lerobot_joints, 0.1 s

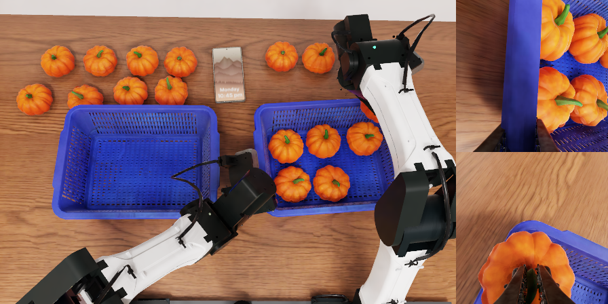R joints 7 119 108 -69 39 59, 445 -301 171, 21 -61 -77, -85 -50 17, 5. L joints -52 89 44 -1 -6 -62, 269 -49 92, 53 -45 -72, 6 -82 57, 17. Camera 46 35 896, 35 -1 -94, 1 -100 1
{"right_j1.pos": 7.1, "right_j2.pos": 119.2, "right_j3.pos": 108.0, "right_j4.pos": -69.1, "right_j5.pos": 38.8, "right_j6.pos": 59.3, "right_grip.pos": 6, "left_j1.pos": -52.4, "left_j2.pos": 88.9, "left_j3.pos": 44.3, "left_j4.pos": -1.0, "left_j5.pos": -6.4, "left_j6.pos": -61.9, "left_grip.pos": 19}

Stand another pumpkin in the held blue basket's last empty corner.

{"right_j1.pos": 10.4, "right_j2.pos": 108.2, "right_j3.pos": 90.7, "right_j4.pos": -72.3, "right_j5.pos": 44.0, "right_j6.pos": 83.8, "right_grip.pos": 0, "left_j1.pos": -52.5, "left_j2.pos": 89.1, "left_j3.pos": 44.8, "left_j4.pos": -2.1, "left_j5.pos": -6.2, "left_j6.pos": -61.9, "left_grip.pos": 0}
